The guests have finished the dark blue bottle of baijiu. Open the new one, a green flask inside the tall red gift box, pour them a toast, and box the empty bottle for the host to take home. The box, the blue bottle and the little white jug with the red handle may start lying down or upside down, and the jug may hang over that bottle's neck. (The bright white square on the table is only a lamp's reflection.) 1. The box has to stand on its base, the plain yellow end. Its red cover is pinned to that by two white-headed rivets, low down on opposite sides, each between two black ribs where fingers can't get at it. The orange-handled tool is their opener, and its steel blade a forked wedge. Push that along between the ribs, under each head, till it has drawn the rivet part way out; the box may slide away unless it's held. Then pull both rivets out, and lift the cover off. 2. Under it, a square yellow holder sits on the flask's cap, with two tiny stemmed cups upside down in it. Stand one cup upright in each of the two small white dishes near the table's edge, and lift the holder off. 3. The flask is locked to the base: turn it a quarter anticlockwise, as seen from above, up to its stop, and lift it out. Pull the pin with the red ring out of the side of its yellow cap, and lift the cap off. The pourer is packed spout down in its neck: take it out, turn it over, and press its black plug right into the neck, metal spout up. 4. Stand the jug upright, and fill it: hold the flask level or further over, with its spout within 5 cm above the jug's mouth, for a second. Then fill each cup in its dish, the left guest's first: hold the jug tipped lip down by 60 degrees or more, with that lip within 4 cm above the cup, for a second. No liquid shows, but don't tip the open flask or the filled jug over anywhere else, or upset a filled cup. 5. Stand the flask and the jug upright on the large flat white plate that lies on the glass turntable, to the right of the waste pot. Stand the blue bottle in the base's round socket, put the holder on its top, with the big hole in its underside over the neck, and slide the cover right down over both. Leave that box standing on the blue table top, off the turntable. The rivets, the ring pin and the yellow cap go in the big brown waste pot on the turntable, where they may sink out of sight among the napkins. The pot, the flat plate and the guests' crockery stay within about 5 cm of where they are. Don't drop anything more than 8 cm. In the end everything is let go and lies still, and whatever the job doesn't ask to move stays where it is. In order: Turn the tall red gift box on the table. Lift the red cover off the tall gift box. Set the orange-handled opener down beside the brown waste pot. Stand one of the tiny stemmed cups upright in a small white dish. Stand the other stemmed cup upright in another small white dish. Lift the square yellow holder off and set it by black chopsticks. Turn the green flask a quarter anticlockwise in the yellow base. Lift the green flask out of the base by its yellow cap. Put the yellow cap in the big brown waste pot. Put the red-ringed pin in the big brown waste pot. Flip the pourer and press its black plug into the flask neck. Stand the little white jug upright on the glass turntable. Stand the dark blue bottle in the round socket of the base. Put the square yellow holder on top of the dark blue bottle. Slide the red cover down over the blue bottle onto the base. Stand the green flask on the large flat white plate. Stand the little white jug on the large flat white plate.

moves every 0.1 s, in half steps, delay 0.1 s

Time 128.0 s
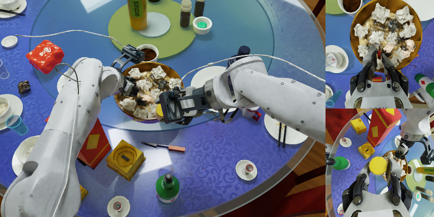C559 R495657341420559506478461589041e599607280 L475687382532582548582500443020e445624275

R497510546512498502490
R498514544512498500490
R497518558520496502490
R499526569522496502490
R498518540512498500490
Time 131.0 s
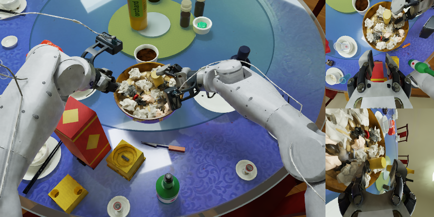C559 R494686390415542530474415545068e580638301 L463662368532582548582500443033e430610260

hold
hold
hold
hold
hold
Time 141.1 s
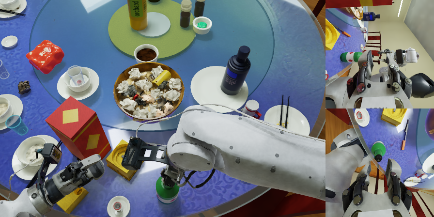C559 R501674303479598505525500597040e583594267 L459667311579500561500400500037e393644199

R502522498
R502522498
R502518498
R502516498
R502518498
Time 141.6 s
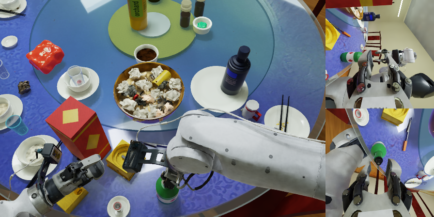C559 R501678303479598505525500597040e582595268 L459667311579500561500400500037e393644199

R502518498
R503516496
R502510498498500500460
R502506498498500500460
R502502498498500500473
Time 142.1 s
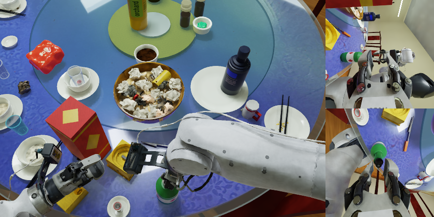C559 R501680303480598505525500597016e582595269 L459667311579500561500400500037e393645199

R502502498500500500484
R502502498500500500484
R500502498500500500484
R500502500
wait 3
R500484500 L524512492500492500500
R500468500 L550524485502482498500
R498458502 L564528474501484496500
R497454504 L570518483
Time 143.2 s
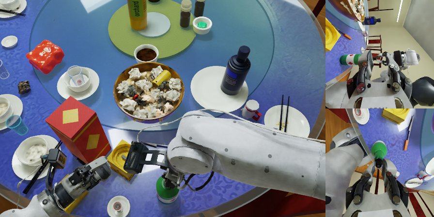C559 R501677302480598504525501597016e582595268 L466671310572499569500400499037e393645199

R498452502 L576506494498504498500
R495456503 L572502498500508500500
R497468506497502506490 L566498505500510502500
R500476508492506511490 L569492513498516502500
R504480509490506510490 L570486516500518502500
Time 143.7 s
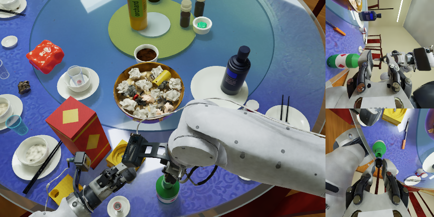C559 R501669303478598503526503597016e584595267 L481671311575499566499400500037e392641208

R508490514483510515490 L541492510502510502500e503496539
R511498518475514522490 L512496502e499510506
R514500523475516526490
R512500523475516526490
R515502519473516525490
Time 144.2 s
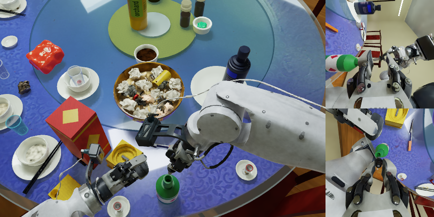C559 R504667307459590487534528590016e595600273 L488670312579500561500400500037e393639217

R514504521473516525490
R514502521473516523490
R513502519473516523490
R509502518473516525490
R509502518473516525490
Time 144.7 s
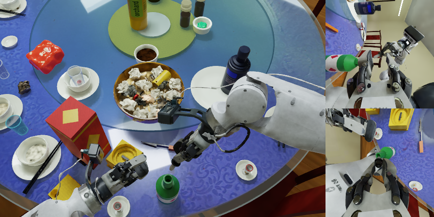C559 R507668311438574474536556575016e606609279 L488670312579500561500400500037e393639217

R507504516473516523490
R505502515473516523490
R502504513473516523490
R502504513473516523490
R500504510473516523490
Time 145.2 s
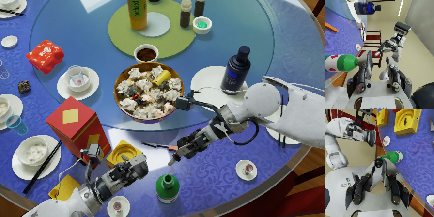C559 R507668315421552469531579553016e614619283 L488670312579500561500400500037e393639217

R498504512473516521490
R495504507472514521490e517530509
R493504507471516523490
R493506507473516521490
R491506504473514521490
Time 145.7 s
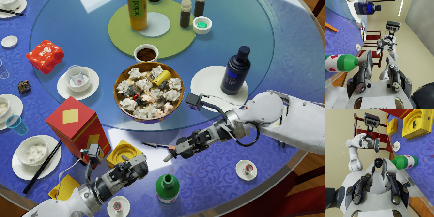C559 R506669317408528472520594528016e620628285 L488670312579500561500400500037e393639217

R489504504471514523490
R489504504471516523490
R491504506473516523490
R491502504473514523490
R495502503483508513490
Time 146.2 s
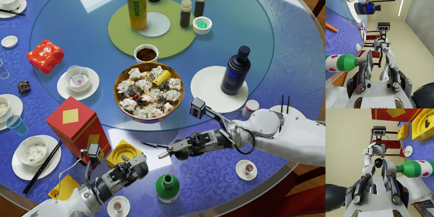C559 R503670318402502481501600502016e622636287 L488670312579500561500400500037e393639217

R498502500495502503490
R500494502
R500494502
R499496504
R501496504
R502496502
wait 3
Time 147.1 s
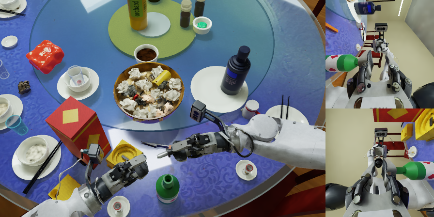C559 R503670318402500482500600500016e623638288 L488670312579500561500400500037e393638218

hold
L521502506
L537504509
L542506506
L528504503
L524502503
L522502504
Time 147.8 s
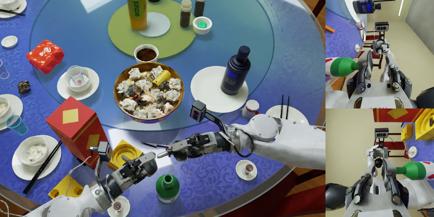C559 R503670318402500482500600500016e623638288 L495670315579500562500400499037e395637225

L520502504
L516502503
L513502505
L513502505
L513500505
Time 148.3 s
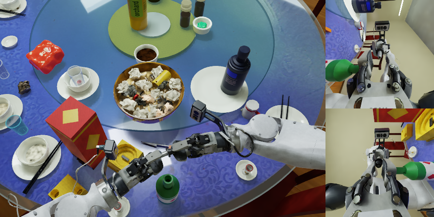C559 R503670318402500482500600500016e623638288 L498671316579500561500400499037e396636229

L513500505
L507502503e500508508
L504502501498500498463e500510502
L500502500498500498463
L500500500498500498476
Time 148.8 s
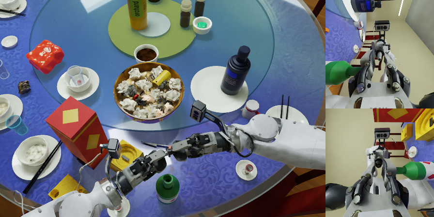C559 R503670318402500482500600500016e623638288 L500671316579499561499400500012e396637231

L500502500500500500488
L500502500500500500489
L500500500500500500489
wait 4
R500500502500500500521
R500500500500500500521
R500500500500500500517
hold
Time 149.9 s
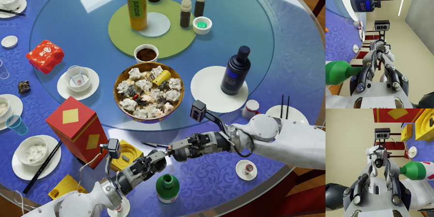C559 R503670318402500482500600500036e623638287 L500670316579499561499400500012e396637231

hold
hold
hold
R526502513500500498539 L487500493499502506490
R554504525503500496539 L476498485500502510490
R566504537503502496526 L470492484500502512490
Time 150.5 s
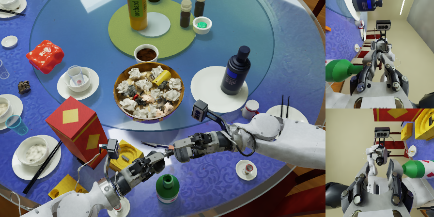C559 R508670320402501481501600501068e625638286 L497671315580503561503400500012e395637228

R561514540511502488508 L489492486500508520490
R559524544518502479500 L500488490501508527490
R542516535516502483500 L503486493502506521490
R542516537516502483500 L506484491502508521490
R549524540521502477500 L506490489499510526490
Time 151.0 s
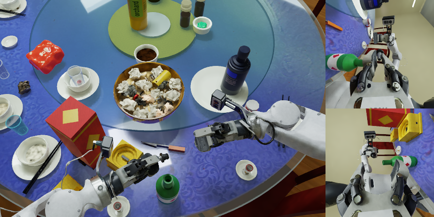C559 R521675328403517482515598513075e628637283 L496671312581520555523403502012e394634222

R540516536516504483500 L505486493502508521490
R540516534516502483500 L505486493502508521490
R549524540521500477500 L508490489501510529490
R540516534516502483500 L507488493502508521490e503492507
R540516534516502483500 L505488495502508521490e504494509
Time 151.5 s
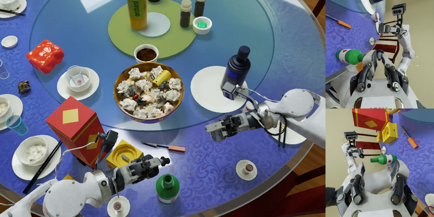C559 R531679337407535488531591528075e629633281 L497668310579537549543410499012e395630222

R550524538519500477500 L503494493499510526490
R540516534516500483500 L507490495502508521490
R540516534516500483500 L507490495502508523490
R550524538521500477500 L504496491501512529490
R540516534516502483500 L505492495502510521490
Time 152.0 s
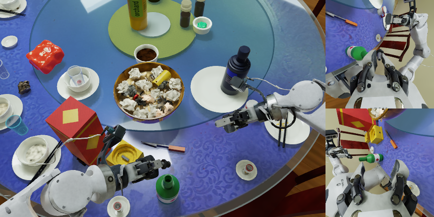C559 R543685346416554495547578542075e628631281 L498668308572555542562422497012e397626225

R538516534516502483500 L505494497502508521490
R549524540521502477500 L505498493501510529490
R541516532516502483500 L505494495502508523490
R541516532516502483500 L505496495502508521490e515482519
R549522540521500477500 L503500493501510527490e519478526
